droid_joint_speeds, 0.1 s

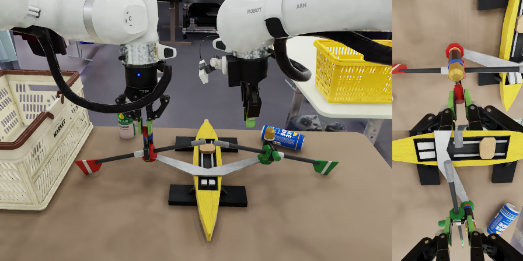R joints 16 11 13 -98 -8 107 -59, 544 -136 193, 0 -10 -100, 100 3 -1, 27. L joints -20 16 -6 -94 -3 103 -26, 537 128 163, -16 -1 -99, 3 -100 0, 16. Camera -93 -8 585, 83 1 -56, 2 -100 2

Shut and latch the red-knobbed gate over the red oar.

[0.00, 0.00, 0.00, 0.00, 0.00, 0.00, 0.00, 0.69, -0.08, -0.37, -0.03, -0.64, 0.14, 0.54, -0.14, 1.00]
